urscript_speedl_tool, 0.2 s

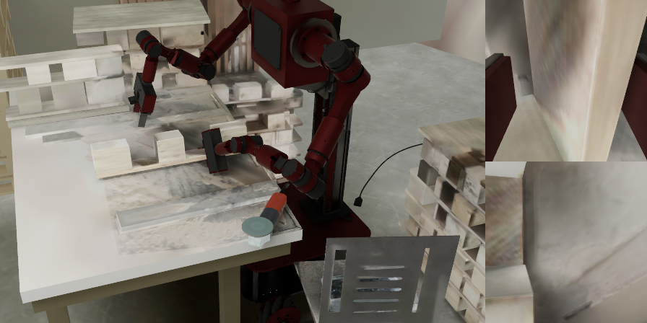R -394 1092 2032, -28 96 5, -32 -14 94, 91. L -154 1232 1983, -46 56 69, 20 82 -54, 45. Camera 1270, 0 54 84, 100 0 0

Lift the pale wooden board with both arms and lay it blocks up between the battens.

speedl(in_tool([-0.001, 0.000, 0.000, 0.00, 0.00, 0.00]), a=5) # right
rq_move(0) # right
speedl(in_tool([-0.006, 0.040, -0.043, 0.00, 0.00, 0.00]), a=5) # left
rq_move(137) # left
